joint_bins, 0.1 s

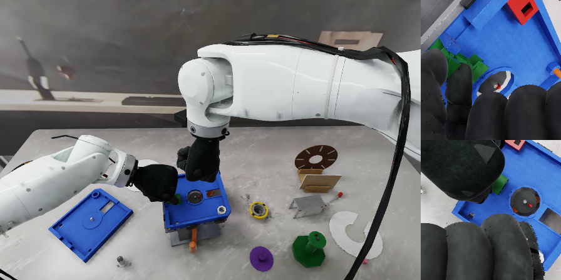R joints 15 -77 -20 -79 -148 -11 -80, 469 30 278, 73 12 -68, 69 -13 72, 67, tips -23 -108 192, -6 -194 204, 2 -129 114, 45 -151 89, 21 -128 75. L joints 40 -42 -24 -84 100 -48 32, 438 120 120, -1 3 -100, 24 -97 -3, 7, tips -13 153 198, -16 158 187, -16 130 115, -2 131 104, 11 127 97. Camera 86 -10 711, 72 0 -70, 1 -100 1

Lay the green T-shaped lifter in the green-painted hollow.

128 128 128 128 128 128 128 178 128 128 128 128 128 128 128 128 128 128 128 128 128 128 128 128 128 129 129 129 129 128 0 128 128 128 128 128 128 128 128 128 128 128 128 128 128 128
